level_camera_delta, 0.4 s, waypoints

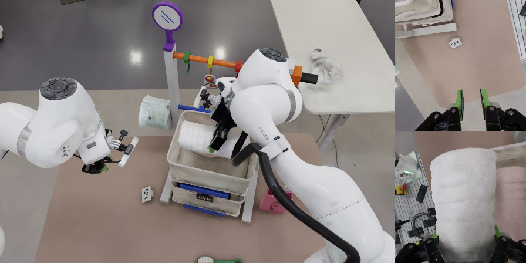R 44 797 483, -39 91 -13, 25 24 94, 70. L -270 788 406, 2 100 3, -25 3 -97, 30. Camera 1233, 0 84 55, 100 0 0

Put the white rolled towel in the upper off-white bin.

R493544495500498501460 L500500500500500500499
